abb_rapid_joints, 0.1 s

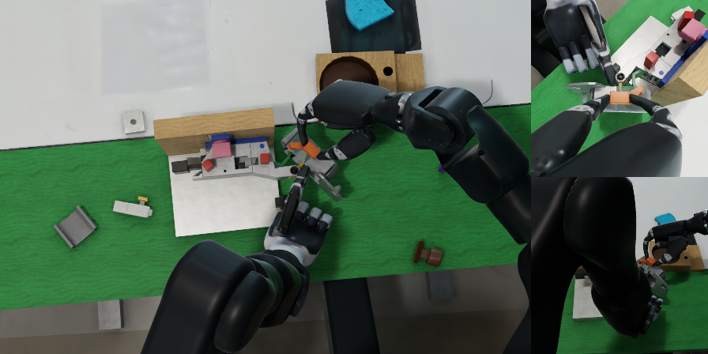R joints -68 -37 54 25 15 -2 46, 483 -56 147, -44 40 -81, 71 71 -4, 22, tips 7 97 172, 8 138 186, -6 94 121, -25 98 124, -43 98 120. L joints -119 -3 -141 -15 90 -17 -23, 451 -41 101, 96 -30 0, 0 2 -100, 59, tips 5 106 165, 4 185 166, 14 113 108, 34 116 106, 51 119 104. Camera 306 23 1218, 13 -1 -99, -5 -100 0
T_ROB_R: MoveAbsJ [-67.9,-36.6,54.3,24.8,15.1,-2.3,45.7], vmax, fine, tool0;
T_ROB_R: g_MoveTo 21.7;
T_ROB_R: Set_thumb [6.5,96.7,171.9];
T_ROB_R: Set_index [8.3,137.9,185.9];
T_ROB_R: Set_middle [-6.4,94.3,120.6];
T_ROB_R: Set_ring [-24.6,97.7,123.7];
T_ROB_R: Set_little [-42.9,98.4,120.0];
T_ROB_L: MoveAbsJ [-119.3,-2.9,-140.7,-15.5,90.4,-16.8,-23.3], vmax, fine, tool0;
T_ROB_L: g_MoveTo 59.4;
T_ROB_L: Set_thumb [4.6,105.7,165.2];
T_ROB_L: Set_index [4.4,185.0,166.3];
T_ROB_L: Set_middle [13.9,112.7,108.3];
T_ROB_L: Set_ring [34.5,115.7,106.2];
T_ROB_L: Set_little [51.2,119.4,104.3];

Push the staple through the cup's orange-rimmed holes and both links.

T_ROB_R: MoveAbsJ [-67.9,-36.8,54.0,24.4,15.2,-2.2,45.5], vmax, fine, tool0;
T_ROB_R: g_MoveTo 0.0;
T_ROB_R: Set_thumb [6.6,96.1,172.1];
T_ROB_R: Set_index [8.3,137.6,185.8];
T_ROB_R: Set_little [-42.9,98.4,119.9];
T_ROB_L: MoveAbsJ [-119.8,-3.2,-140.7,-15.9,89.6,-16.8,-23.9], vmax, fine, tool0;
T_ROB_L: g_MoveTo 65.5;
T_ROB_L: Set_thumb [4.4,105.6,165.2];
T_ROB_L: Set_index [4.4,184.9,166.3];
